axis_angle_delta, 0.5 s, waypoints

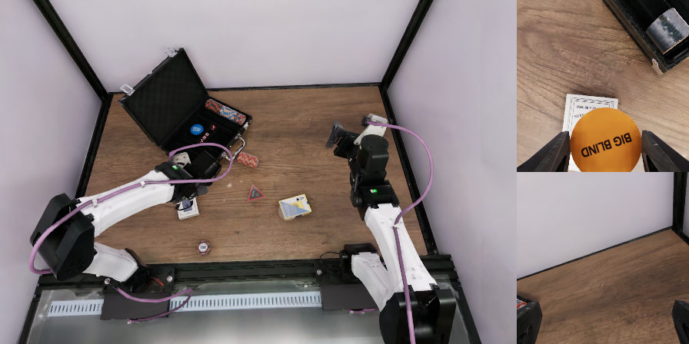R 331 -310 261, 97 -7 -25, -14 -95 -29, 89. L 256 168 103, 46 22 -86, 35 -94 -5, 47. Camera -162 -44 923, 49 -1 -87, -4 -100 -1

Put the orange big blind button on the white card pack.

right position: 0.0 0.0 0.0
left position: -4.5 0.8 -1.4; rotation: -0.39 -0.48 -0.79 4.9; gripper: 3.6
